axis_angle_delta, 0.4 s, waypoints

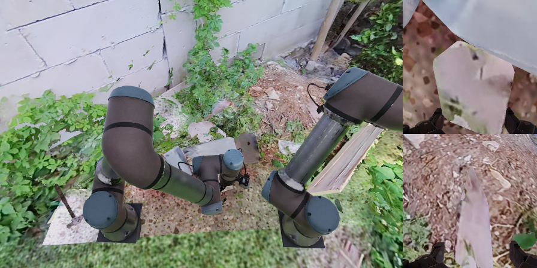R 633 -649 123, 28 4 -96, 45 -89 10, 87. L 183 -76 57, -3 4 -100, 66 -75 -4, 81. Camera -194 9 1123, 54 3 -84, 3 -100 -2

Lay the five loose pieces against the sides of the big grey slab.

right position: 0.0 0.0 0.0; rotation: -0.94 -0.35 0.05 0.2; gripper: 8.8
left position: 0.0 0.1 -0.5; rotation: -0.40 0.67 0.63 0.2; gripper: 5.9
